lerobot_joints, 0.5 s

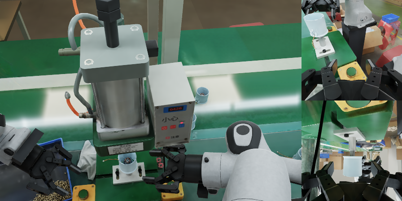R joints 65 -80 -115 -165 149 197 -132, 221 -60 149, 33 89 -31, -94 34 -1, 74. L joints -25 -8 46 -163 -33 108 115, 208 165 137, -37 -76 -54, -90 44 0, 57. Camera -147 -20 844, 66 -8 -75, -12 -99 0
{"right_j1.pos": 65.5, "right_j2.pos": -79.8, "right_j3.pos": -114.5, "right_j4.pos": -165.4, "right_j5.pos": 149.4, "right_j6.pos": 197.4, "right_j7.pos": -132.1, "right_grip.pos": 87, "left_j1.pos": -24.7, "left_j2.pos": -7.9, "left_j3.pos": 46.2, "left_j4.pos": -163.1, "left_j5.pos": -32.6, "left_j6.pos": 108.0, "left_j7.pos": 114.7, "left_grip.pos": 67}

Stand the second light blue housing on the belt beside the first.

{"right_j1.pos": 76.0, "right_j2.pos": -79.4, "right_j3.pos": -110.2, "right_j4.pos": -165.5, "right_j5.pos": 153.1, "right_j6.pos": 189.1, "right_j7.pos": -127.7, "right_grip.pos": 87, "left_j1.pos": -22.1, "left_j2.pos": -12.8, "left_j3.pos": 46.4, "left_j4.pos": -163.0, "left_j5.pos": -28.9, "left_j6.pos": 105.7, "left_j7.pos": 110.5, "left_grip.pos": 100}
